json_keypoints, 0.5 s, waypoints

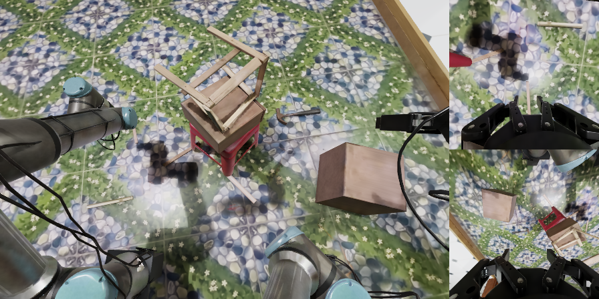R 373 -369 683, 47 1 -88, -1 100 0, 88. L 604 485 200, 7 2 -100, -27 96 0, 48. Camera 165 -26 1056, 36 2 -93, 3 -100 -1
{"right": {"points": [316.0, -370.4, 788.7, 373.1, -423.1, 682.6, 372.1, -315.5, 683.1]}, "left": {"points": [594.9, 482.5, 319.5, 594.3, 517.7, 199.8, 612.9, 451.9, 199.9]}}

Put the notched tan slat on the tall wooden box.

{"left": {"points": [646.8, 508.0, 177.0, 636.5, 537.4, 57.1, 657.3, 479.0, 57.0]}}
